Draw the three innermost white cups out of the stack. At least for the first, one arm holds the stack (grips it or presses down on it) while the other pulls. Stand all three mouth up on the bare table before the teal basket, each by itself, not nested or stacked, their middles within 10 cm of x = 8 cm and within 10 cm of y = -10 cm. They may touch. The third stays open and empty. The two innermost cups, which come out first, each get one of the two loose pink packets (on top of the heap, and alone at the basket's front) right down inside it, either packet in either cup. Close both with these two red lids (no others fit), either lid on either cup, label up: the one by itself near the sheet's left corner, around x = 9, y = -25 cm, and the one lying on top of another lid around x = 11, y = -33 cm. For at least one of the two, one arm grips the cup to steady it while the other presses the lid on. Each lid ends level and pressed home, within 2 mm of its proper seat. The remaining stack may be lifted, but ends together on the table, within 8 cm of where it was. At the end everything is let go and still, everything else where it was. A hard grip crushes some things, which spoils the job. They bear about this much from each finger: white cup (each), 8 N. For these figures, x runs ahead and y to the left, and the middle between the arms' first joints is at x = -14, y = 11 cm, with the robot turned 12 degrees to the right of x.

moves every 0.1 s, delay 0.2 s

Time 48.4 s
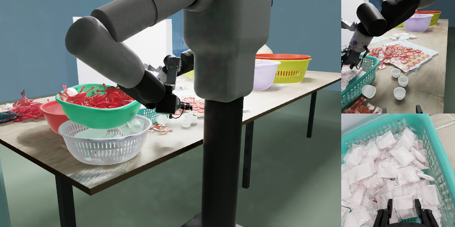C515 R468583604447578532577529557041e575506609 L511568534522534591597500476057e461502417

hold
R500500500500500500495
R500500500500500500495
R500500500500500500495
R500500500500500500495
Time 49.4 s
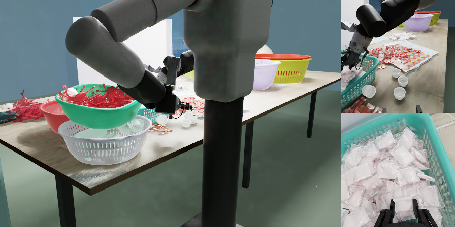C515 R467584605447578532577529557031e574506609 L511568534522534591597500476057e461502417

R500500500500500500495
R500500500500500500495
R500500500500500500508
hold
hold
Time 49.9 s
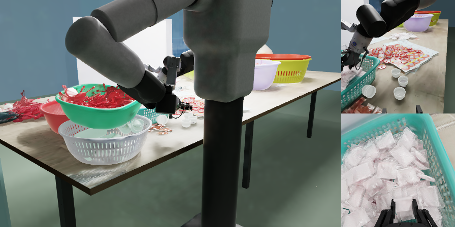C515 R467584605447578532577529557030e574506609 L511568534522534591597500476057e461502417

hold
R502497498
R505493497
R508487496500497498500
R509482497500495497500
R507477498501487493500
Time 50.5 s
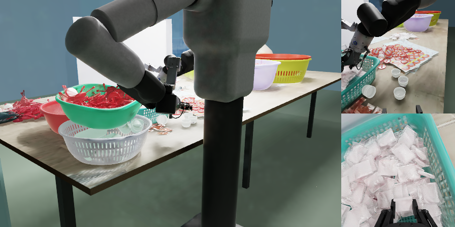C515 R469583603447579531576528558030e575505609 L511568534522534591597500476057e461502417

R506476499501480488500
R503474503502478488500
R503475502502478488500
R509478499502479487500e496484505
R512479495501479488500e496487503
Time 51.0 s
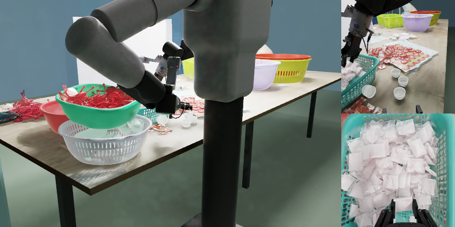C515 R473574599457589515558515580030e577496613 L511568534522534591597500476057e461502417

R525486480500478488500
R538491469501478488500
R547496461501477487500
R548497460501477487500
R548500461501479487500
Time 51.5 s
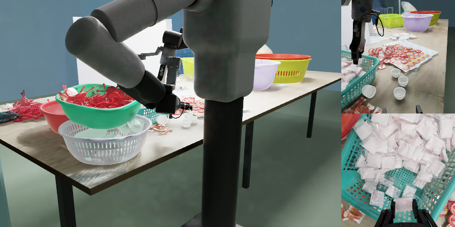C515 R488568588477597502522503597030e576489615 L511568534522534591597500476057e461502417

R547502462501480488500
R543508464501484491500
R540512467500488494500e495491501
R534512473499492495500e494489502
R524508483501494497500
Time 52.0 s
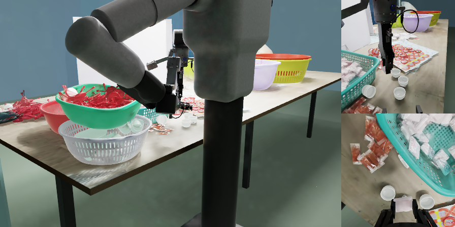C515 R512571569497600499488501599030e576487616 L511568534522534591597500476057e461502417

R511504492501497499500
R504501496
hold
hold
hold
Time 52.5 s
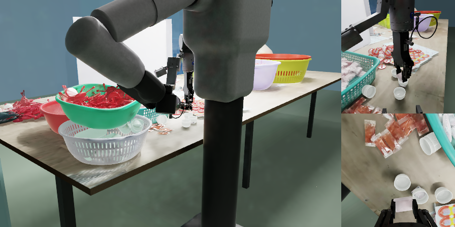C515 R520574563501600499482501598030e574485616 L511568534522534591597500476057e461502417

hold
R497510499500500500490
R495519498
R497519498
R498516498e490499499
R498514499e490497499
R497511503
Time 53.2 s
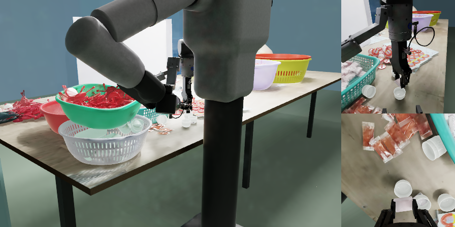C515 R519581561501600498482502598029e572488615 L511568534522534591597500476057e461502417

R497509502
R498508500
R499505500
R500504500e495496500
R500506500e495495500
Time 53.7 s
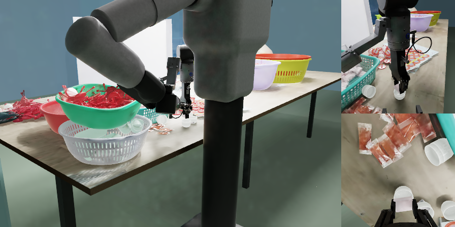C515 R518585562501600499481501598029e569488615 L511568534522534591597500476057e461502417

R498506503
R498505502
R499503501500500500523
R500501500500500500523
R500501501500500500517
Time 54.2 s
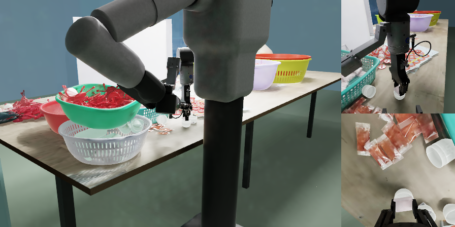C515 R517587562501600499481501598032e568488614 L511568534522534591597500476057e461502417

hold
hold
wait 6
R500491500500503500500
R500483500500505500500
R503480516500511501500
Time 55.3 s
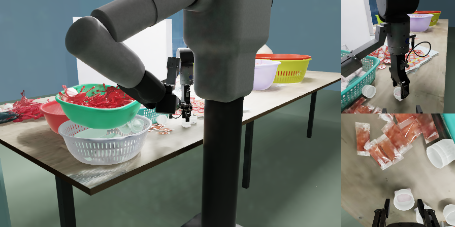C515 R518587562503600499483502599051e570487615 L511568534522534591597500476057e461502417

R510481531501517502500
R518488549501522501500
R523495558501524501500
R525498565501526501500
R526499564501527501500
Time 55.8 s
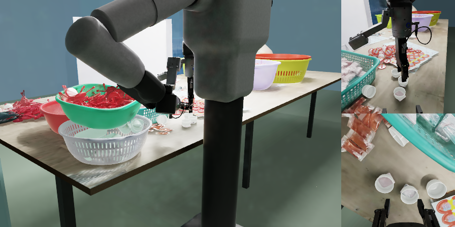C515 R526580579501600499513501599051e586481616 L511568534522534591597500476057e461502417

R526499565502527500500
R525498564501527501500
R519498551501521501500e529498489
R515498539501516500500
R508500517500508500500
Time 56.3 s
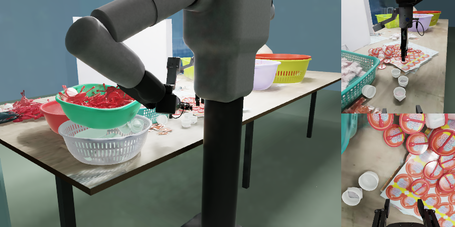C515 R538581607500600499552500585051e608477612 L511568534522534591597500476057e461502417

R502499506
R498499500
R498499500
R498499500
R498499500
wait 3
R498509500501500501500
R498517500
R501519498500500500500
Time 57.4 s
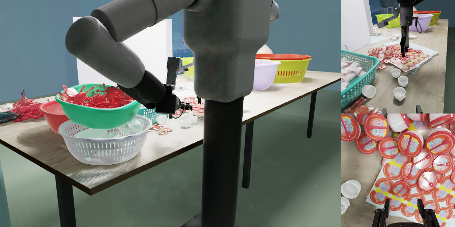C515 R540581614499600501561500579051e611477610 L511568534522534591597500476057e461502417

R502512498
R502510499
R501510500
R501510499501500500500
R501509499
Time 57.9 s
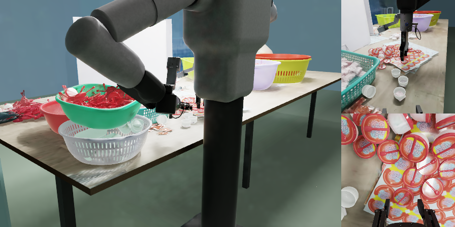C515 R540587614498600501561500579051e609479611 L511568534522534591597500476057e461502417

R502506499
R502506500
R501507500
R501508500
R501506500
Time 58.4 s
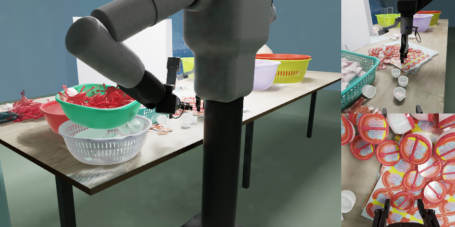C515 R540591614498600502561500579051e608480611 L511568534522534591597500476057e461502417

R502503500
R502502500
R501502500
R502501500
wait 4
R500500500500500500460
R500500500500500500460
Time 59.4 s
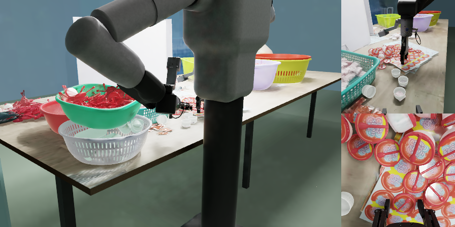C515 R540592614498600502561500579051e607480612 L511568534522534591597500476057e461502417

R500500500500500500460
R500500500500500500460
R500500500500500500460
hold
hold
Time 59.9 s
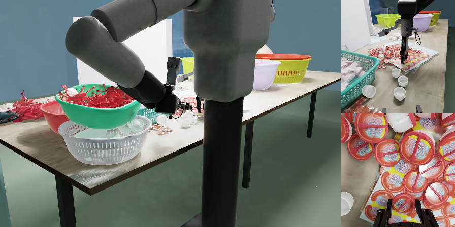C515 R540592614498600502561500579043e608480611 L511568534522534591597500476057e461502417

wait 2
R500493500500499500490
R500487500500497500490
R497478499500495500490
R496471498500494500490
R489473482500492501490
R483477467500490501490
R479482451499487501490
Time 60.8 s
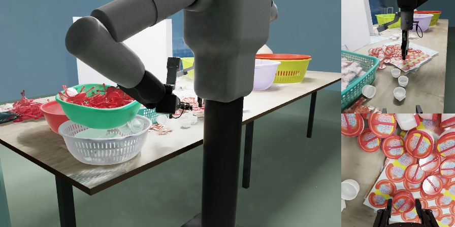C515 R540583612500600502554499584043e609478611 L511568534522534591597500476057e461502417

R476485446499486501490
R476487442498486500490
R476488442499486500490
R480490454499489500490e466510507
R486492464499491500490e472508504
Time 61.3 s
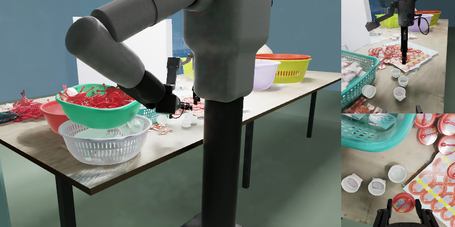C515 R529575585500600501534499594043e599479614 L511568534522534591597500476057e461502417

R492496481499495501490
R497499492
hold
hold
hold
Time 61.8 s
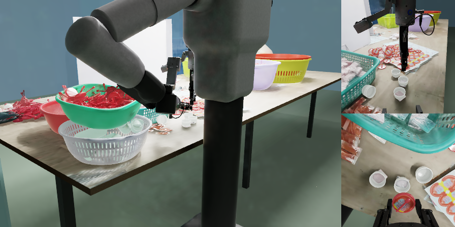C515 R526573576500600500526500597043e591482616 L511568534522534591597500476057e461502417

hold
R499513499
R499524499
R502521498
R502517498
R500517499
R501516498
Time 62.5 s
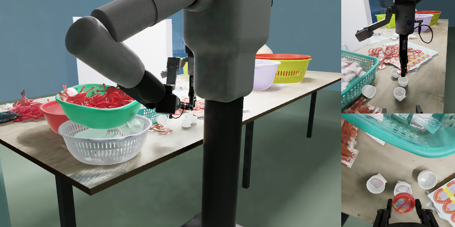C515 R525580576499600500526500597043e589484616 L511568534522534591597500476057e461502417

R501513499
R501510499
R501509499
R500506499
R500505500
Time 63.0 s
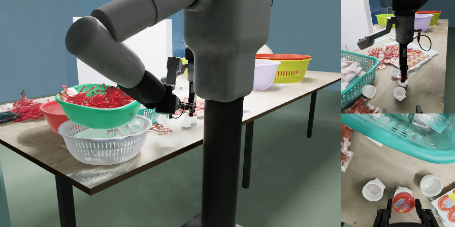C515 R525587576500600500526500597043e587487615 L511568534522534591597500476057e461502417

R500506500
R501505500
R501505500
R500506500
R500505499
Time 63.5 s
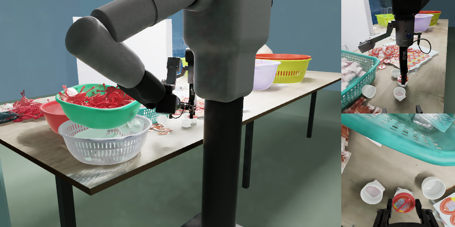C515 R525589576500600500526500597043e587488615 L511568534522534591597500476057e461502417

R500503499
R500503499
R500503499
R500503499
R500503499
R500503499
R500503499
R500502500
R500502499500500500514
R500502499500500500510
R500502500500500500508
hold
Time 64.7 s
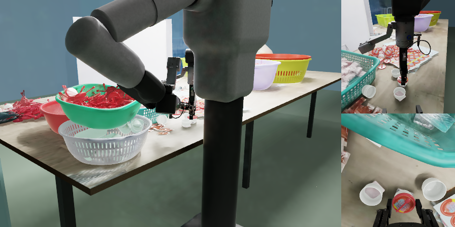C515 R525589576500600500525500597047e587489615 L511568534522534591597500476057e461502417

hold
hold
R500492500
R500484500500501500500
R504479516500502501500
R508479532501503501500
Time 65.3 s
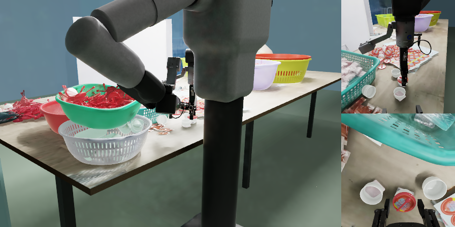C515 R526587575501600499526500597052e590487615 L511568534522534591597500476057e462503417

R514485551501505501500 L502509510
R518491560500505501500 L504517519502500500500
R522494569502506500500 L506519523503500500500
R521494568501506500500 L506520523503500500500
R521494567501506500500 L505520524503500499500
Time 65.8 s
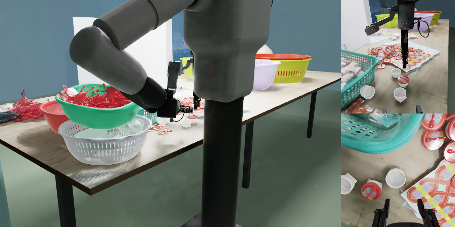C515 R533582595500600499530501595052e602481613 L512573538522533592597500477057e463508420

R522494568501506500500 L505520524
R517495553501505500500 L505520524503500500500
R513495541501505500500 L505520524503500500500
R506496520 L503512514
R502497509 L500502505
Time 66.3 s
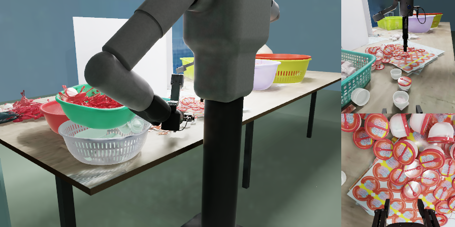C515 R543580625500600499537501593052e612477610 L515584550522529593597500477057e467521430

R499498502
R499498502
R499498501
R499498501
hold
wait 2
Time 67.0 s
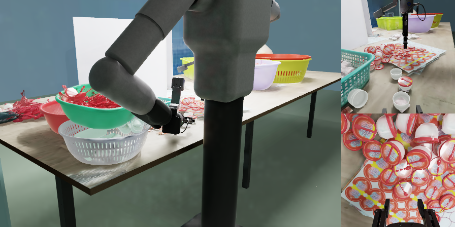C515 R544580628500600500538500592052e612477610 L516585552522528593597500477057e468524433

hold
R499510500495503496500 L502507506
R499519501490506492500 L503513512
R499517502493504493500 L503509510
R500515501496502495500 L503508509
R501515498496502496500 L503509510
R502514498496502496500e481498506 L503507510
R502512498497501497500e485495505 L501505508
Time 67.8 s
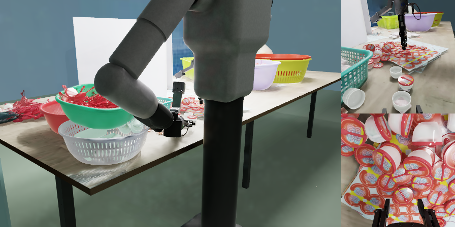C515 R543586629508599488545507589052e603480613 L517590556522528593597500477057e470527437

R500508502 L501504507
R500507501 L501503507
R501505500 L500501504
R502503499 L500501504
R502503499e494491502 L501502505
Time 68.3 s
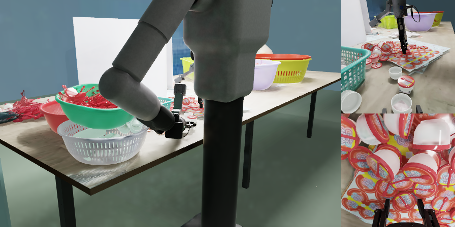C515 R544590628511598485547509588052e597479615 L518592560522528593597500477057e472530440

R501502499e493489502 L501502507
R500499502 L501502506
L501501503
hold
hold
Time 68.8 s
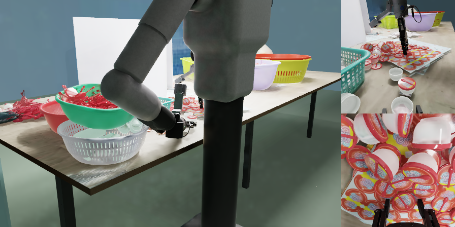C515 R544591628511598485547508588052e596477615 L518593563522528593597500477057e472531442

hold
hold
hold
hold
hold
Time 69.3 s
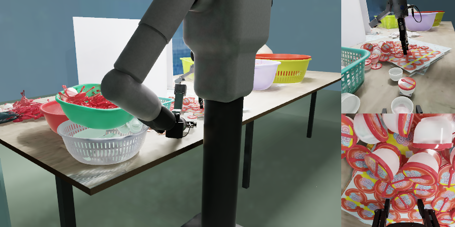C515 R544591628511598485546508588052e596477615 L518593563522528593597500477057e472531442

hold
R500499500
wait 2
R500499500500500500460 L500500500500500500495
R500499500500500500460 L500500500500500500495
R501500500500500500460 L500500500500500500495
R501501498500500500469 L500500500500500500495
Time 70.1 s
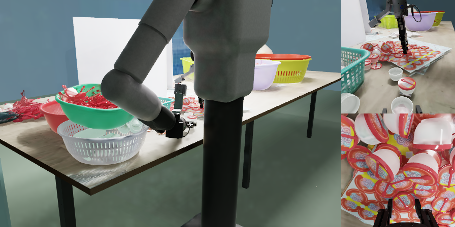C515 R544590629511598485546508588032e596477615 L518593563522528593597500477053e472531442

R501501498500500500478 L500500500500500500495
L500500500500500500495
L500500500500500500495
L500500500500500500495
L500500500500500500495
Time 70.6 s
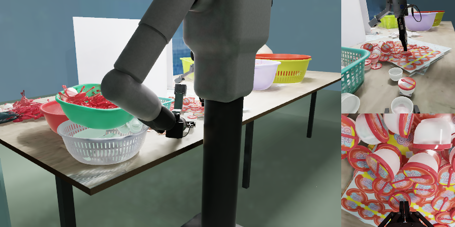C515 R544590628511598485546508588000e596477615 L518593563522528593597500477046e472531442

L500500500500500500495
L500500500500500500495
L500500500500500500495
hold
hold
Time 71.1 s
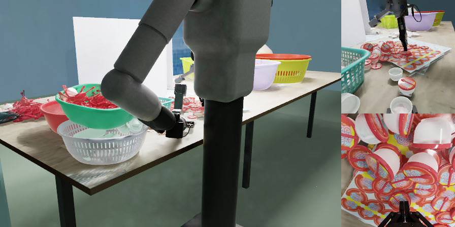C515 R544590628511598485546508588000e596477615 L518593563522528593597500477039e472531442

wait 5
R499496500500500500540
R499491500500499500540
R497491500500498500540
R496495500500498501523
R497497499500497501510e493490502
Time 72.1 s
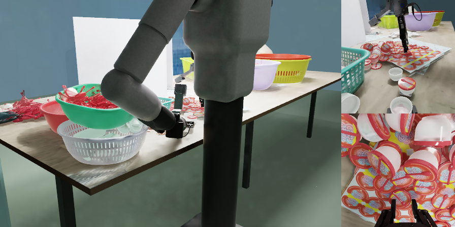C515 R544589628511598485546508589035e596476615 L518593563522528593597500477039e472531442

R498498499500497500500e492489502
R497497500500497500500
R496498499500497500500
R498498498500497500500
R498498497500496500500
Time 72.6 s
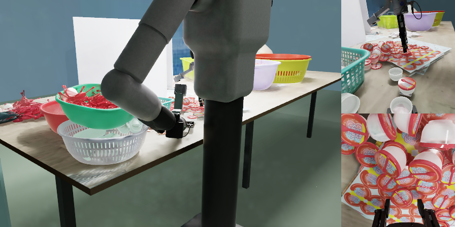C515 R543588628511598485542509590051e595473616 L518593563522528593597500477039e472531442

R499499499
hold
hold
hold
hold
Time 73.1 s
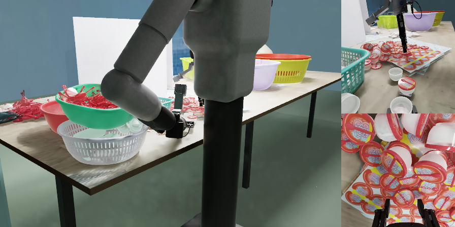C515 R542587627512598486538509592051e594473616 L518593563522528593597500477039e472531442

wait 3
R500503499
R501506499
R501507499
R502507499
R501507498499500501500
R501507498
R501505499
R501503499
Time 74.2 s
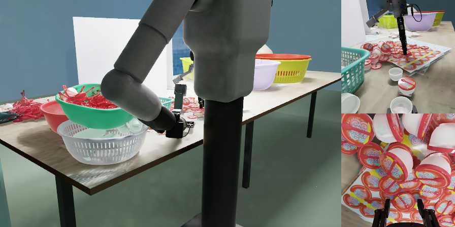C515 R543590627511598485538509592051e593474616 L518593563522528593597500477039e472531442

hold
hold
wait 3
R500501500500501500460
R500501500500501500460
R500500500500500500460
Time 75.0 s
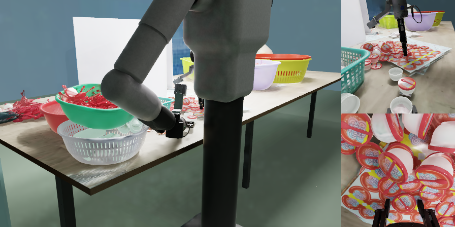C515 R543591626511598485539510592042e593474616 L518593563522528593597500477039e472531442

R500500500500500500460
R500500500500500500460
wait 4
R500493500501499500490
R500486500501498501490
R497477498501496502490
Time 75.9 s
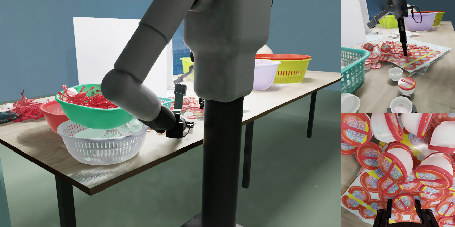C515 R543591626512598486538509592042e595474616 L518593563522528593597500477039e472531442

R496471497502495503490
R488474480503494504490
R482480463503494504490
R478487447501493504490
R476490443502493504490
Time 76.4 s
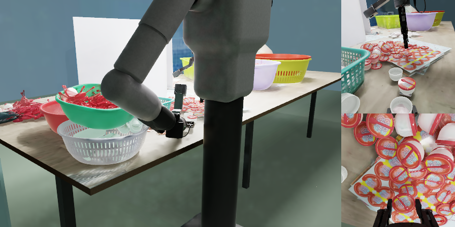C515 R540580618509599491530506595042e599471615 L518593563522528593597500477039e472531442

R476491440502492503490
R477492440502491503490
R478493440502491503490
R479493439502491502490
R479493439502491502490
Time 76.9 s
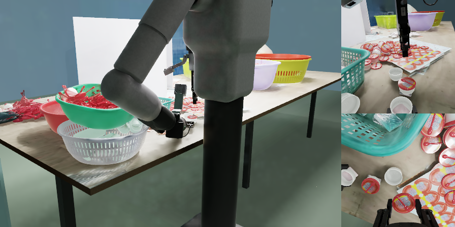C515 R528576589504600496519503598042e589470616 L518593563522528593597500477039e472531442

R478493439502491503490
R483494451501493502490e458509497
R488496462501494502490e468510495
R493498479500497501490
R499499491
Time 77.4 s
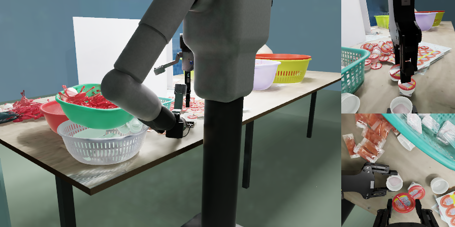C515 R518573564500600501508499600042e569471616 L518593563522528593597500477039e472531442

hold
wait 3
R498513501
R497524501
R502521499
R502517499
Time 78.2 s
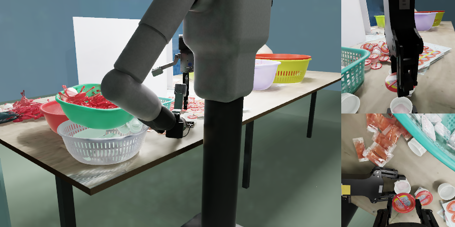C515 R517578562499600500506500600042e565474616 L518593563522528593597500477039e472531442

R500517500500501501490e502516499
R502517500e504517499
R502513499
R500510500
R500508500
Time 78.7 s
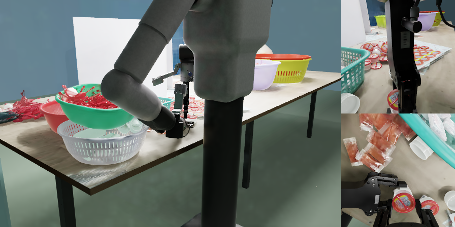C515 R517585562499600500507500600042e564480615 L518593563522528593597500477039e472531442

R501505499
R501505500
R500507500
R499505500e504508500
R500505500e505509500
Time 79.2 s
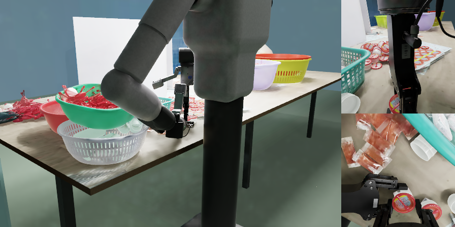C515 R517588562499600500507500600042e564482615 L518593563522528593597500477039e472531442

R499505500
R499503500
R499503500
R499503500
R499503500
